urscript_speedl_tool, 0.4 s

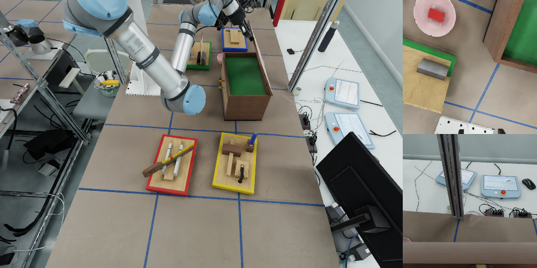R 260 577 1006, 65 76 1, 2 0 -100, 14. L 106 643 1231, -35 93 -12, 29 -2 -96, 42. Camera 1006, 1 82 57, 100 -1 0

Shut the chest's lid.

speedl(in_tool([-0.048, 0.000, -0.004, 0.00, 0.00, 0.00]), a=5) # right
rq_move(254) # right
speedl(in_tool([0.000, 0.000, 0.000, 0.00, 0.00, 0.00]), a=5) # left
rq_move(134) # left
